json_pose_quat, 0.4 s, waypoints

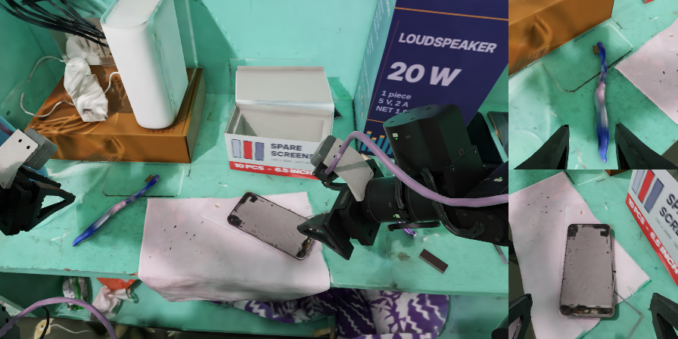R 205 -93 107, 36 66 -66, 87 -49 -1, 89. L 231 307 106, 56 -44 -71, -61 -80 2, 34. Camera -76 3 532, 64 0 -77, 0 -100 0
{"right": {"position": [0.205, -0.093, 0.107], "rotation": [0.212, -0.787, -0.458, -0.355], "gripper": 0.089}, "left": {"position": [0.231, 0.307, 0.106], "rotation": [0.129, 0.876, -0.293, 0.360], "gripper": 0.034}}

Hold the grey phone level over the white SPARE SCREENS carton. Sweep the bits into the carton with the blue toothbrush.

{"done": true}
